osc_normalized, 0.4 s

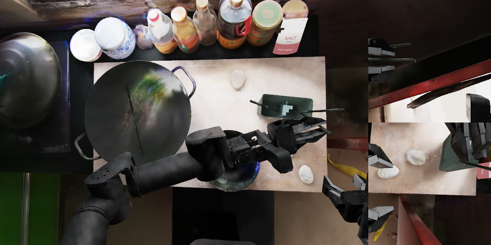R 162 -311 143, 46 4 -88, 9 -100 0, 68. L 303 -238 197, 30 -95 -7, -90 -26 -35, 19. Camera 280 12 871, 5 14 -99, 1 -99 -14

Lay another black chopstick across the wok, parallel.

[0.000, 0.000, 0.000, 0.000, 0.000, 0.000, -0.28, 0.003, -0.003, 0.002, 0.009, 0.000, 0.003, 1.00]
